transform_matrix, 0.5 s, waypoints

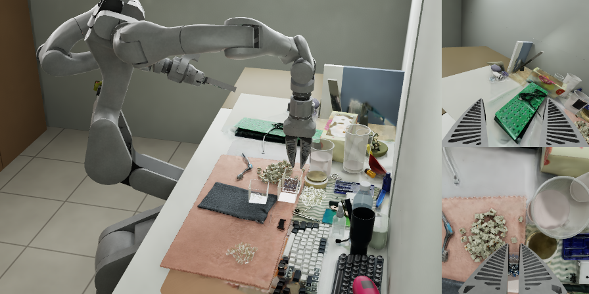R 381 -166 62, 1 0 -100, 93 -37 1, 20. L 207 250 165, 92 -2 -39, 12 -94 32, 119. Base. Camera -76 -1878 1071, 10 87 -48, 99 -12 0
right matrix: 0.372 0.928 0.006 0.381 0.928 -0.372 -0.001 -0.166 0.002 0.006 -1.000 0.062; gripper: 0.020
left matrix: 0.372 0.120 0.920 0.207 0.344 -0.939 -0.017 0.250 0.862 0.323 -0.390 0.165; gripper: 0.119
base: 0.000 0.000 0.000

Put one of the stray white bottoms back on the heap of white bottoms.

right matrix: 0.375 0.927 0.005 0.381 0.927 -0.375 0.003 -0.165 0.005 0.004 -1.000 0.020
left matrix: 0.373 0.120 0.920 0.207 0.344 -0.939 -0.017 0.250 0.862 0.323 -0.391 0.165
